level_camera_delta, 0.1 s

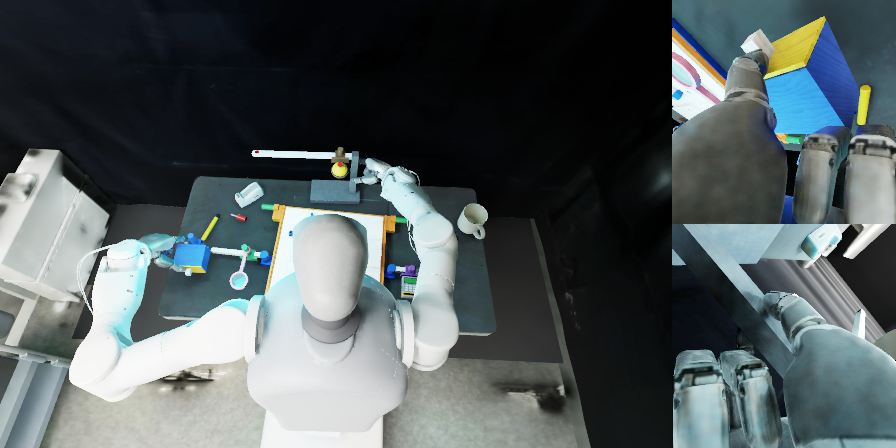R 75 1153 831, -70 70 8, -12 0 -99, 23, tips -45 -81 198, -43 -113 198, -24 -78 97, -3 -79 92, 16 -86 81. L -514 1145 483, 22 97 -6, -11 9 99, 81, tips -56 55 197, -57 152 196, -24 80 99, -4 81 93, 14 86 82. Camera 1281, 1 88 47, 100 -1 0

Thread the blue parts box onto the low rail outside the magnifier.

R500500500500500500489t500500500i500500500 L495527494500504500483t500500500i500500500
